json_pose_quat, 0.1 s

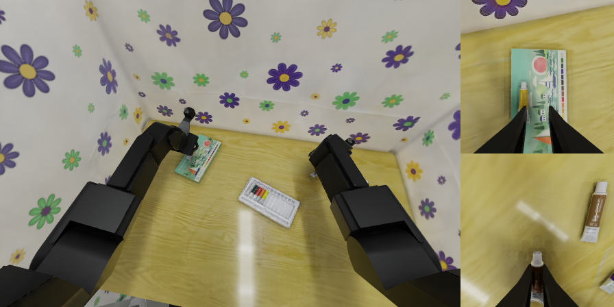R 536 -297 30, 10 -14 -98, -83 -57 0, 11. L 601 152 84, 37 -29 -88, -43 -90 12, 25. Base. Camera 214 28 678, 51 -1 -86, 0 -100 1
{"right": {"position": [0.536, -0.297, 0.030], "rotation": [0.041, 0.881, -0.464, 0.077], "gripper": 0.011}, "left": {"position": [0.601, 0.152, 0.084], "rotation": [0.107, 0.949, -0.202, 0.219], "gripper": 0.025}, "base": [0.000, 0.000, 0.000]}

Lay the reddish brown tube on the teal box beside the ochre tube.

{"right": {"position": [0.541, -0.282, 0.051], "rotation": [-0.004, 0.892, -0.442, 0.095], "gripper": 0.000}, "left": {"position": [0.589, 0.140, 0.095], "rotation": [0.192, 0.939, -0.174, 0.226]}}
